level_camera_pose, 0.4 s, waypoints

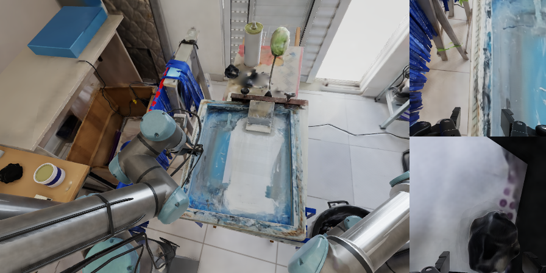R 515 1256 126, 13 99 -3, -98 13 17, 88. L -152 681 364, 5 97 25, 98 0 -19, 53. Camera 752, -11 84 53, 99 13 0
R629814282513599497402513517088 L462670341505597525598500481053

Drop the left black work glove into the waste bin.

R646772281508600496402508517088
